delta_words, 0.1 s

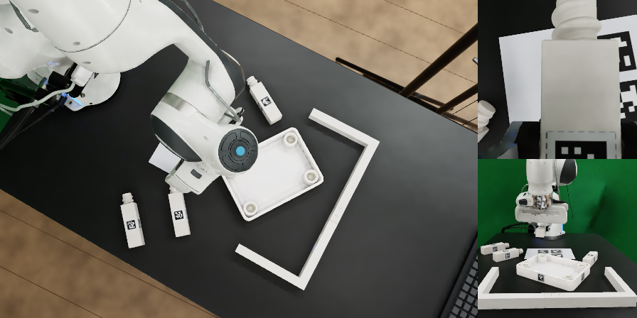R -85 935 194, -32 92 23, 61 1 79, 31. Camera 1058, 1 98 18, 100 -1 0

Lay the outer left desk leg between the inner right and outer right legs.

R left 52 up 9 near 67 cw 20 tipright 1 close 4
